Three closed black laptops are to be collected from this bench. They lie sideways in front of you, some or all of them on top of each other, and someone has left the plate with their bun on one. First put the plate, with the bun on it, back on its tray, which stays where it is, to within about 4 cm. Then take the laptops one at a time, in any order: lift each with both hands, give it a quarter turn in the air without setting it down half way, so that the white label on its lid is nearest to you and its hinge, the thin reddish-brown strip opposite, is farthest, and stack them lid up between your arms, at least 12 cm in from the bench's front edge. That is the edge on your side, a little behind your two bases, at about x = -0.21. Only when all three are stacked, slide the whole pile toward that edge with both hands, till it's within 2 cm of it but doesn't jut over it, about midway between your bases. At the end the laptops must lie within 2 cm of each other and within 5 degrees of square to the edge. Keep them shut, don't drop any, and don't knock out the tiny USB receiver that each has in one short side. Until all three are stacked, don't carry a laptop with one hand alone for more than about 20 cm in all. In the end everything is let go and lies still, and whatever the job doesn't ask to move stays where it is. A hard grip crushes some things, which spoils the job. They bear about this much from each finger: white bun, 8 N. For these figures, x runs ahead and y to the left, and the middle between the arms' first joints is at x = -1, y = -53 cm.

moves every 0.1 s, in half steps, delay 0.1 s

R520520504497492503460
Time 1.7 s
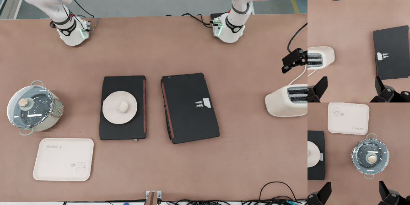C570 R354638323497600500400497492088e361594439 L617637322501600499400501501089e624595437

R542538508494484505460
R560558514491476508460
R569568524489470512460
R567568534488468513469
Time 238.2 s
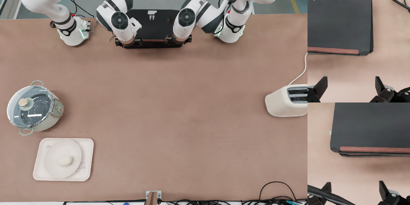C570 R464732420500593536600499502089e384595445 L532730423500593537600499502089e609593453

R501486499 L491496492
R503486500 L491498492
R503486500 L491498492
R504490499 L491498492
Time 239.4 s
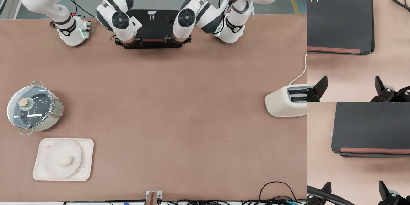C570 R464730420499593537600500503089e383595446 L531729422499593538600500502089e609593453

hold
hold
hold
hold
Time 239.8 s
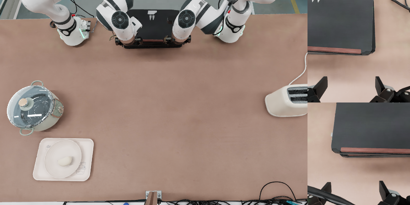C570 R464730420499593537600500503089e383595446 L531729422499592538600500503089e609593452

hold
hold
hold
hold
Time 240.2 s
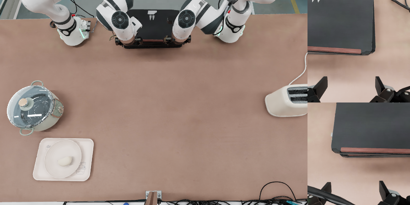C570 R464730420499593537600500503089e383595446 L531729422499592538600500503089e609593452

hold
hold
hold
hold
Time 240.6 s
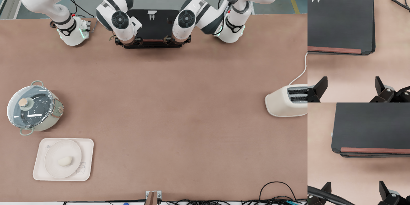C570 R464730420499593537600500503089e383595446 L531729422499592538600500503089e609593452

hold
hold
hold
hold
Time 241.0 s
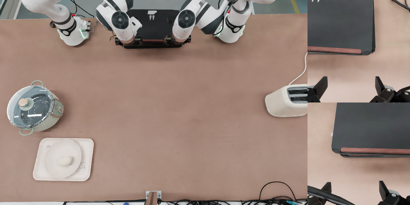C570 R464730420499593537600500503089e383595446 L531729422499592538600500503089e609593452

done
